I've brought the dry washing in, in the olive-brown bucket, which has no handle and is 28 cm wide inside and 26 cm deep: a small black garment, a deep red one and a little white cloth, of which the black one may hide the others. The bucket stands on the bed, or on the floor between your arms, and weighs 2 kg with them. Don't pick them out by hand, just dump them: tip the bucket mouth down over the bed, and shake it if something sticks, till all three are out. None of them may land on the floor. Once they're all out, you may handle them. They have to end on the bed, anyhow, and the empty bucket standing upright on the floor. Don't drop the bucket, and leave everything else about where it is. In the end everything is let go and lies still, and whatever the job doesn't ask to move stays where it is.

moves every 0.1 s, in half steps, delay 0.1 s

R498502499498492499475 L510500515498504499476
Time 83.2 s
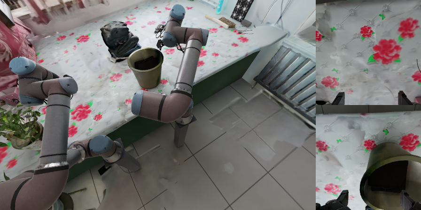C557 R499652465477589540412498452087 L340652384480589542411501455088

R496502500497486496475 L518502530496508498476
R491506500495470493475 L539502562493514496476
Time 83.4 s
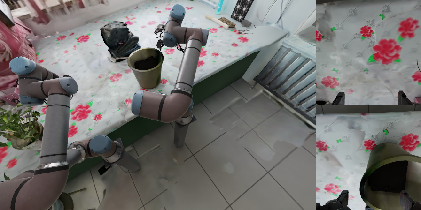C557 R499652465476589539413498451087 L340652384480589542410501456088

R488506500493456492490 L556502590490522492490
R482510499492436489486 L581504627487530491486
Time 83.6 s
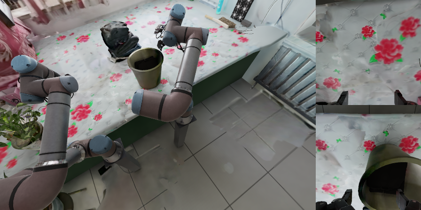C557 R499652465475589537415499447070 L342652387482589541409501458071

R480512498491420488500 L602506656483536489500
R479512497492408489500 L620508677483542489500
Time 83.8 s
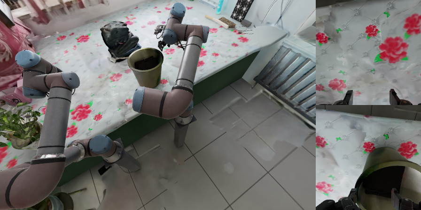C557 R498653465473591533422500437062 L346652394486591540407502463064

R477512496494402490500 L631510690482544488500
R477512496495398493500 L637512696483546489500
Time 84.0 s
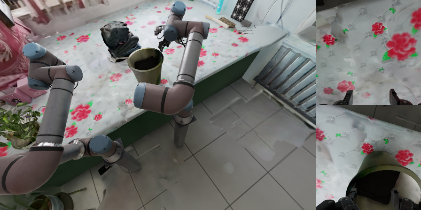C557 R497654465470592526435500424062 L352652404491592537404503471064

R477512496497396494500 L640512698483546489500
R477512496498396499500 L645514698487546491500
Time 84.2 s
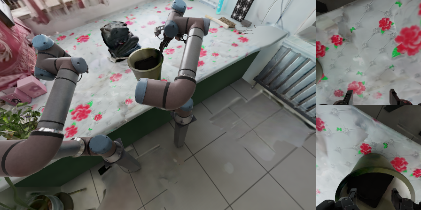C557 R495655465468593518452500412063 L360653416497594534402504480064

R477512496499396502500 L645514698487546491500
R477512496499396506500 L648516697491546491500
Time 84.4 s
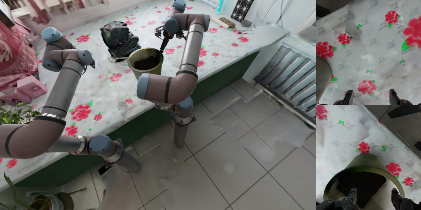C557 R494655465465593510473500404063 L369654428502595531401506489064

R477512496500396509500 L648518697491544491500
R477512496500396513500 L648518695494544490500
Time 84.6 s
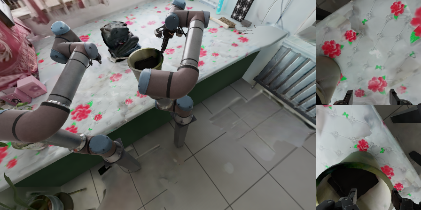C557 R492656464463593502494499400063 L378655440507595529400508499064

R478512495499396518500 L648520695496544491500
R478512495499396522500 L649522694499544490500
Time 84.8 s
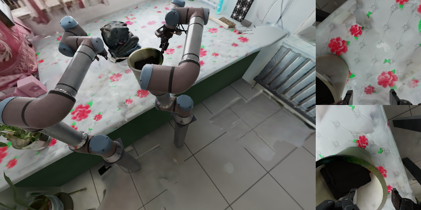C557 R491657464461592493516499401063 L386656451512596527401510508064

R481512494497398526500 L650524692500544491500
R481514494495398529500 L653526691503544490500
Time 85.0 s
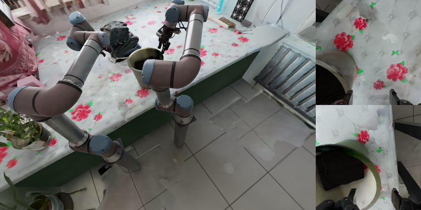C557 R490658464460590484537500407063 L395657463516596525402512517064

R481514494493398533500 L653526691506544489500
R481514492492406532500 L643526676506540489500
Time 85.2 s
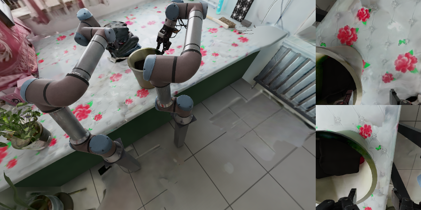C557 R489659463459588475556502417063 L404658475520595524404514526064

R483512493492414532500 L633526662508536490500
R488510493492430527500 L610522633507530492500
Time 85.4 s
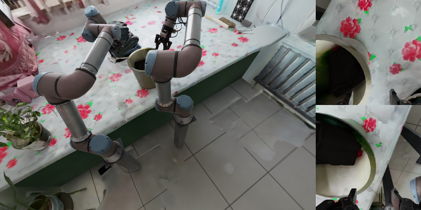C557 R487660463460584465571505430063 L413660486524594523407515534064

R489508494492442523500 L590520606507524492500
R493506496493460517500 L561514572505516496500
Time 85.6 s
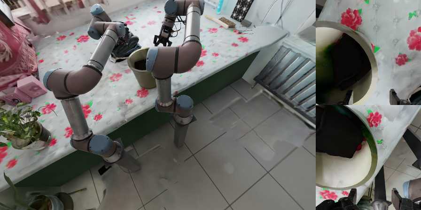C557 R487660463461581457581508442063 L420661495527593523410517540064

R496504498497476510500 L540508544504510497500
R498502499497486505500 L522506523501506498500
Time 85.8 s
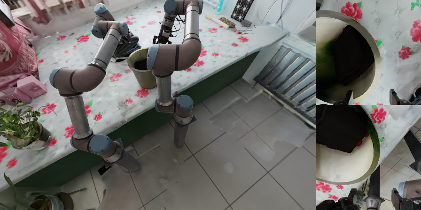C557 R486661462462579452586511450063 L424662500529593522412517544064

R500500500499494502500 L512502511
L506502506
